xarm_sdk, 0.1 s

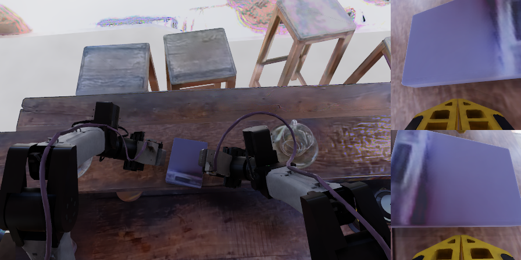R 388 -1 163, 27 70 -67, 95 -6 32, 0. L 404 142 161, 19 -73 -65, -94 6 -34, 0. Camera 54 11 956, 48 5 -87, 10 -100 0
right.set_servo_cartesian([387.5, -0.8, 163.2, 154.4, -42.5, 104.5])
right.set_gripper_position(0)
left.set_servo_cartesian([403.5, 142.5, 160.9, -152.6, -42.8, -113.1])
left.set_gripper_position(0)

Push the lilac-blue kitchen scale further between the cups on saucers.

right.set_servo_cartesian([387.8, -1.0, 163.0, 154.3, -42.4, 104.5])
left.set_servo_cartesian([402.6, 142.0, 160.1, -152.9, -42.8, -112.8])
